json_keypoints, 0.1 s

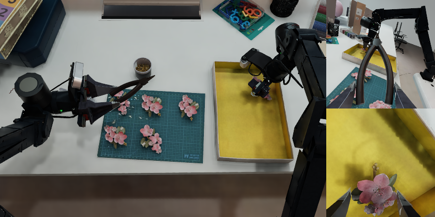R 459 -321 35, 6 13 -99, 70 -72 -6, 59. L 347 102 187, 13 -99 0, -94 -13 31, 49. Camera -3 -5 851, 43 -2 -90, -1 -100 2
{"right": {"points": [452.7, -337.6, 153.6, 432.0, -293.3, 37.2, 486.7, -349.7, 32.6]}, "left": {"points": [330.6, 221.0, 186.6, 314.1, 97.8, 197.1, 379.0, 106.4, 176.1]}}

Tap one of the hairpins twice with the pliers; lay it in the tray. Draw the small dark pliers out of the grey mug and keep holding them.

{"right": {"points": [453.0, -341.3, 147.8, 438.1, -304.5, 29.8, 483.5, -352.9, 27.7]}, "left": {"points": [328.7, 224.3, 185.3, 319.1, 102.4, 193.1, 365.9, 107.8, 177.9]}}
